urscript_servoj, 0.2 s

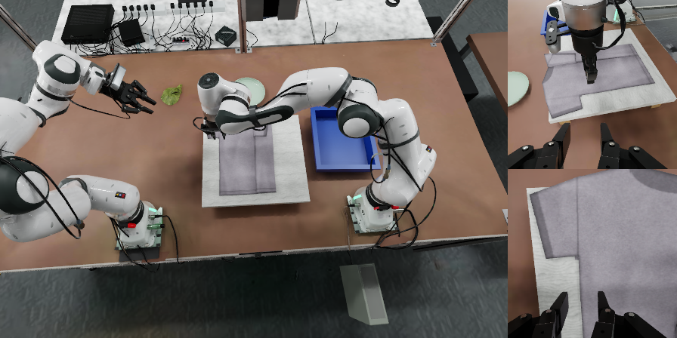R joints 45 40 28 -78 -18 115 77, 294 144 179, -1 0 -100, -3 -100 0, 37. L joints -15 -32 18 -145 -36 101 114, 339 383 357, -15 -71 -69, -98 21 0, 37. Camera -286 29 1193, 38 -2 -93, -7 -100 0
servoj([0.7893, 0.6974, 0.4819, -1.3683, -0.3225, 2.0104, 1.3520]) # right
rq_move(151) # right
servoj([-0.2653, -0.5641, 0.3229, -2.5340, -0.6301, 1.7656, 1.9866]) # left
rq_move(151) # left

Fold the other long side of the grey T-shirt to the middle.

servoj([0.7874, 0.7072, 0.4831, -1.3568, -0.3178, 2.0023, 1.3449]) # right
rq_move(152) # left
